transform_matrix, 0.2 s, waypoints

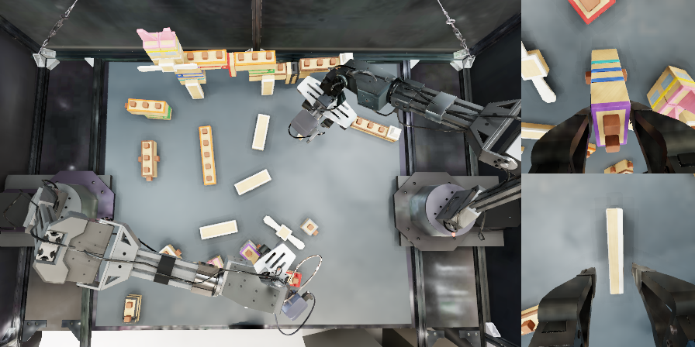R 238 -161 50, -13 9 -99, 66 75 -2, 34. L -113 2 79, 12 13 -98, -71 70 0, 31. Camera 0 0 850, 11 -2 -99, 0 -100 2
right matrix: -0.741 0.658 -0.133 0.238 0.651 0.753 0.094 -0.161 0.162 -0.017 -0.987 0.050; gripper: 0.034
left matrix: -0.690 -0.713 0.124 -0.113 -0.701 0.701 0.132 0.002 -0.182 0.004 -0.983 0.079; gripper: 0.031

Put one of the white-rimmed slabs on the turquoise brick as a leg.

right matrix: -0.745 0.654 -0.134 0.237 0.645 0.757 0.105 -0.158 0.170 -0.009 -0.985 0.050
left matrix: -0.690 -0.713 0.124 -0.113 -0.701 0.701 0.133 0.002 -0.182 0.005 -0.983 0.079; gripper: 0.000
